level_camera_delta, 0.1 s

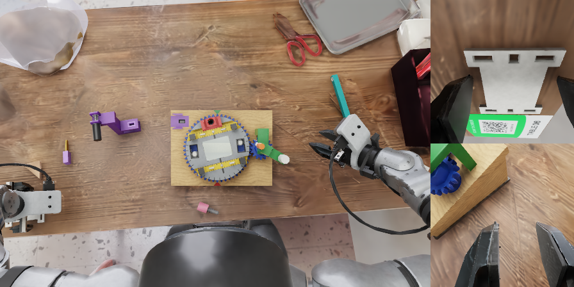R 228 642 170, -61 63 48, 67 8 74, 31. L -435 724 24, -19 98 -2, 13 0 -99, 73. Camera 737, 0 97 24, 100 0 0

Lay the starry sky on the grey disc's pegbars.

R500500500500500500501 L500500500500500500501
